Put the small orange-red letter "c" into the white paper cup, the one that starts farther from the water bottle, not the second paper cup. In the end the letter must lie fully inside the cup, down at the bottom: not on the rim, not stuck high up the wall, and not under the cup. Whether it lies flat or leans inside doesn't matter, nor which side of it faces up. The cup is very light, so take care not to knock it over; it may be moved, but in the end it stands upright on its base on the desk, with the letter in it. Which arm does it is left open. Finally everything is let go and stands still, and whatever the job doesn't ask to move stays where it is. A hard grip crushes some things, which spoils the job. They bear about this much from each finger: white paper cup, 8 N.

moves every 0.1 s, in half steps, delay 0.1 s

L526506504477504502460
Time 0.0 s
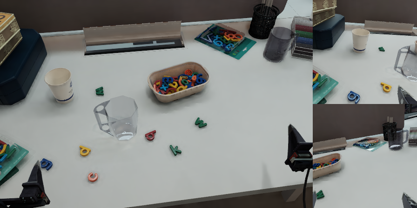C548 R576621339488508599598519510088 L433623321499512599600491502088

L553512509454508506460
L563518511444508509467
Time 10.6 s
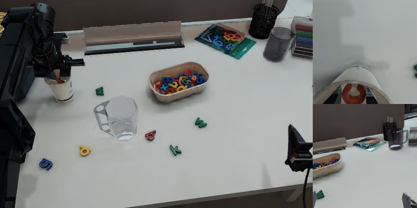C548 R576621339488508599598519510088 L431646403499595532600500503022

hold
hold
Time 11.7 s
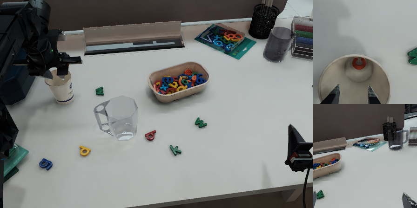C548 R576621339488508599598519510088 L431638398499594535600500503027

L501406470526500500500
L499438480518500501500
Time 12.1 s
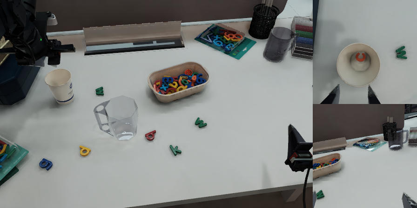C548 R576621339488508599598519510088 L431624393499588547600499503026

hold
L499494504
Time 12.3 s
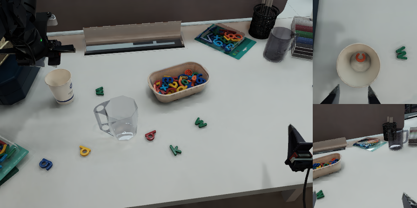C548 R576621339488508599598519510088 L431624393499588547600499503026

L499494504
L500494502
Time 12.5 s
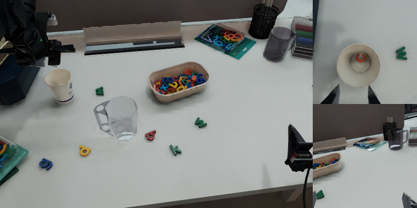C548 R576621339488508599598519510088 L431624393499588547600500503026

L500496502
L500496500
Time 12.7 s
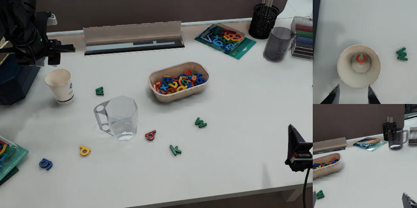C548 R576621339488508599598519510088 L431624394499588547600500503026

hold
hold
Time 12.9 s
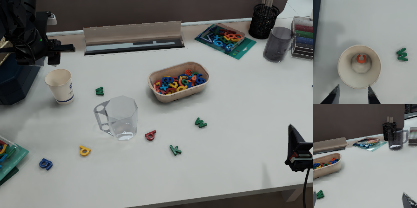C548 R576621339488508599598519510088 L431624394499588548600500503026

hold
hold
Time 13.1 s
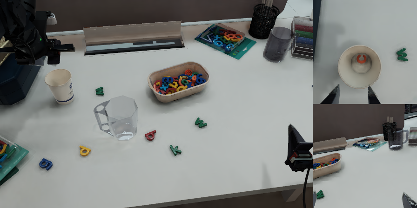C548 R576621339488508599598519510088 L431624394499588548600500503026

hold
hold
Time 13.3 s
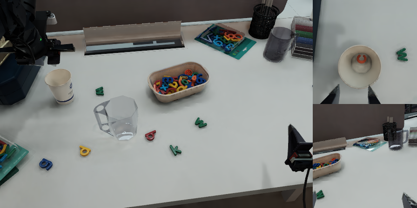C548 R576621339488508599598519510088 L431624394498588548600500503026

hold
hold
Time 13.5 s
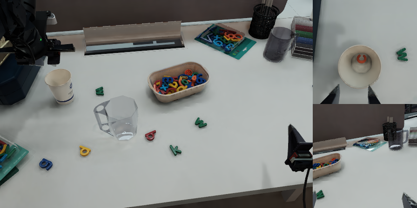C548 R576621339488508599598519510088 L431624394498588548600500503026

hold
hold
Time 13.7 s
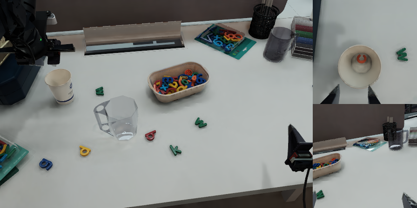C548 R576621339488508599598519510088 L431624394498588548600500503026

hold
hold
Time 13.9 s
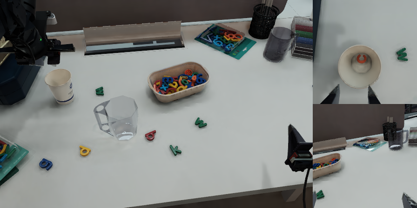C548 R576621339488508599598519510088 L431624394498588548600500503026

hold
hold
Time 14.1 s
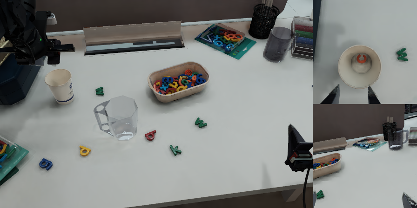C548 R576621339488508599598519510088 L431624394498588548600500503026

done
